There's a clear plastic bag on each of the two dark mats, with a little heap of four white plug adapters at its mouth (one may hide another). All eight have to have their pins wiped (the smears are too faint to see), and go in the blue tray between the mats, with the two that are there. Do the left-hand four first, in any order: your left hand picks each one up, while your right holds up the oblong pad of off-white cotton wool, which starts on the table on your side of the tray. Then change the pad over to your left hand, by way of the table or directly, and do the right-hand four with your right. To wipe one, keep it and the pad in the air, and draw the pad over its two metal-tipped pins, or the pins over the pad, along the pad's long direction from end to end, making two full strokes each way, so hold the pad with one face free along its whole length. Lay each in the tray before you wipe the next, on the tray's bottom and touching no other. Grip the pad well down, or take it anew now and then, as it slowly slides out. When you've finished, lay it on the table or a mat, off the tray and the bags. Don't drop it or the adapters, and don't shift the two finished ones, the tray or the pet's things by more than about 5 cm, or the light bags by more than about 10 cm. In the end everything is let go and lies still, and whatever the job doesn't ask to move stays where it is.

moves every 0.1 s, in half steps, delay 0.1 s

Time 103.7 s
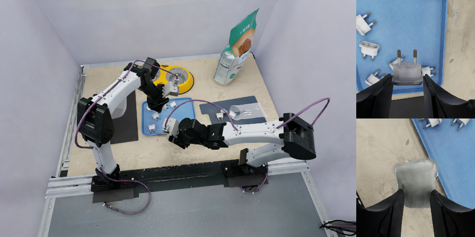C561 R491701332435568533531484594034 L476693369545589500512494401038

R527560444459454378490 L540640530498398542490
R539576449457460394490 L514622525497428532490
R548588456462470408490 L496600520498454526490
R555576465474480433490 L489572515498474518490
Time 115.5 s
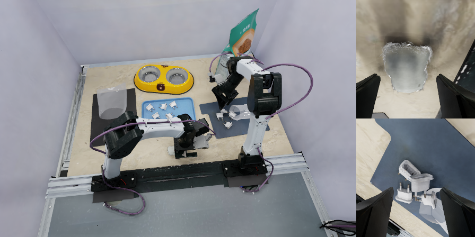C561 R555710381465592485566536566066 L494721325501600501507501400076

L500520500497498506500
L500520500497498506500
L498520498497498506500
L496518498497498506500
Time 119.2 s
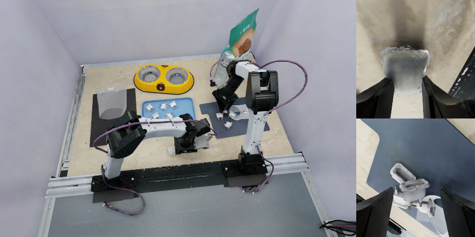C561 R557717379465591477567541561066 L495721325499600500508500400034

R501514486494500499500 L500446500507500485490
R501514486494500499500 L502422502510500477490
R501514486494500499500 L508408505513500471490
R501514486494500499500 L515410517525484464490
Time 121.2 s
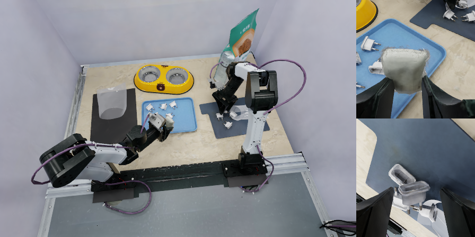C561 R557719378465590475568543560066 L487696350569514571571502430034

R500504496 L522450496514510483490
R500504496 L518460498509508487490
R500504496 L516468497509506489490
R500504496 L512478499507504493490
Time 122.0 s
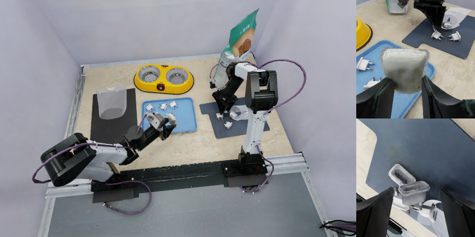C561 R557719378465590475568543560066 L490689349574502567567500426034

R500504496 L500498504
R500504496 L500500504
R500504496 L498502504
R500504496 L498504502
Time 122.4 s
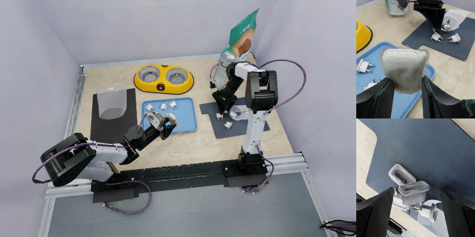C561 R557719378465590475568543560066 L491688349574501567567500426034

R500504496 L498504502
R500504496 L498506502
R500504496 L498506502
R500504496 L498504502
R500504496 L498504500
R500504496
R500504496
R496502498
R494500501
R494500501498500500460
R494500501498500500460
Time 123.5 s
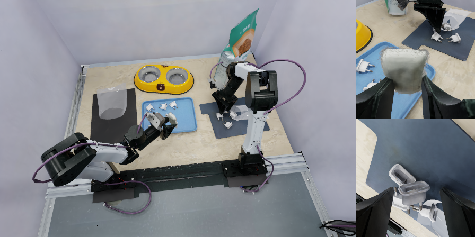C561 R557719378465590475568543560066 L491688349574501567567500426034

R494498501500500500460
R494494503502500500462
R493492505502500500462
R493492505502500500462
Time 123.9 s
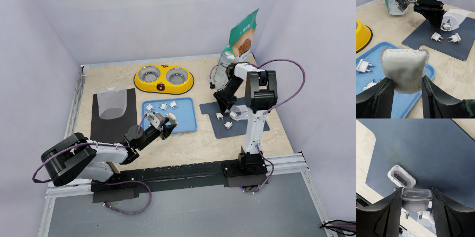C561 R557719378466590474568543560039 L491688349574501567567500426034

R497468506512500501490
R501444506522500502490
R501422510530500503490
R499406512536500503490
R475408508507524491490
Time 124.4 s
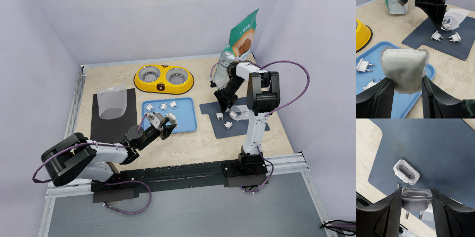C561 R557714378465592480567539562039 L491688349574501567567500426034

R453422492472548479490
R416434476463582469490
R385438462467602463490
R371438442476618460490
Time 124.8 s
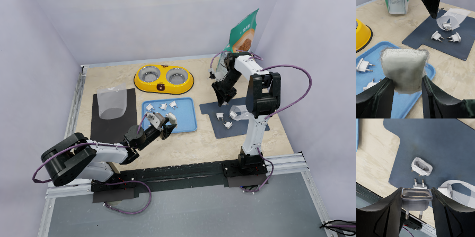C561 R550704379470594483582535545039 L491688349574501567567500426034

R368428448488628459490
R372424454498636460490
R373428462503642462490
R370436466509644467490
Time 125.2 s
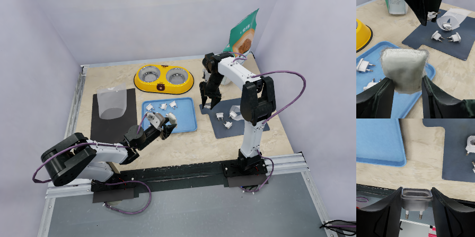C561 R528696370481597488598519496039 L491688349574501567567500426034

R368434470515644469490
R374436469520614478490
R384436468521582486490
R429452482517554493490
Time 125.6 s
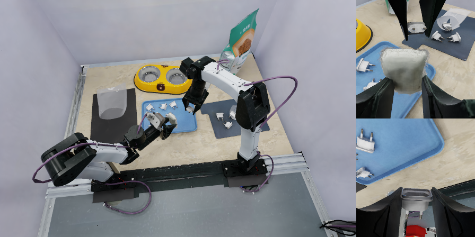C561 R508690362493600498585505448039 L491688349574501567567500426034

R474468500510536495490
R507484515507526495490
R513486517506516497490
R509486517508510499490
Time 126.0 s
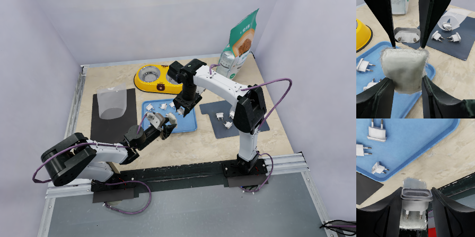C561 R500687359494600502577505437039 L491688349574501567567500426034

R509486517508506499490
R507486515506504499490
R503486508
R502488504
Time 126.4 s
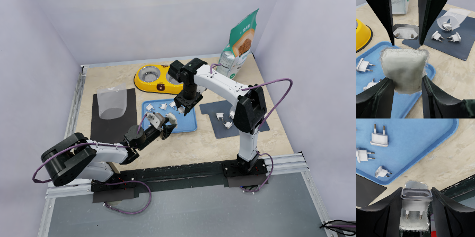C561 R501686361496600504575506434039 L491688349574501567567500426034

R500496498
hold
hold
hold
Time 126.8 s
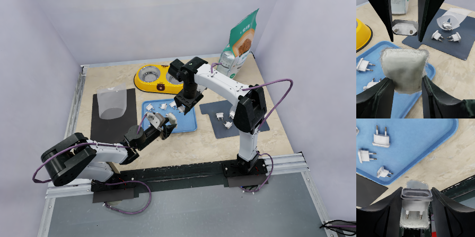C561 R501686361496600505574506433039 L490688349574502567567500426034

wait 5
R493516489496500504490
R488530481492500503490
R484542474488500505490
R485548471486500505490
R482544472485500507490
R480538474487500507490
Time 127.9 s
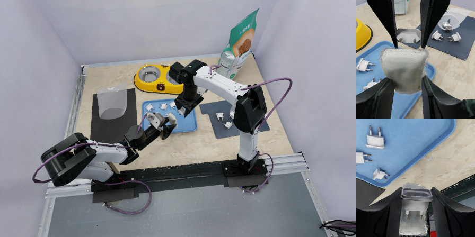C561 R502690359497600501574503433039 L490688349574502567567500426034

R482530478490500505490
R480524478491498505490
R480522476494496503490
R478522474494496501490
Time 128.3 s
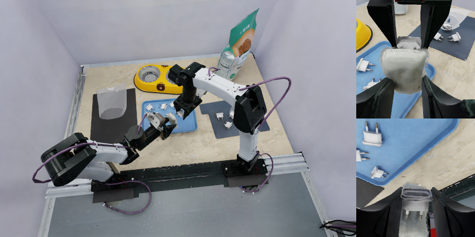C561 R500691358495600499574504433039 L490688349574502567567500426034

R478522474494494501490
R482522476492496501490
R487522483492498501490
R489522487492500501490
